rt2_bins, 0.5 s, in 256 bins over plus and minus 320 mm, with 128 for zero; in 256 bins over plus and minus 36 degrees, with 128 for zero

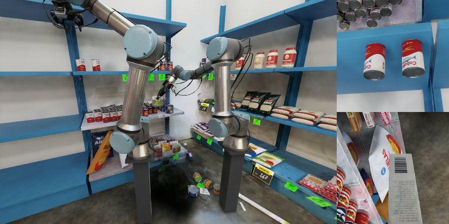R 415 175 598, -8 63 -77, -99 -12 1, 18. L 199 656 1051, 84 14 -53, -17 99 0, 66. Camera -771 231 794, 96 -12 -26, -13 -99 -1

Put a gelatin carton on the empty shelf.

0 128 140 164 133 130 118 205 128 128 128 128 128 128 62
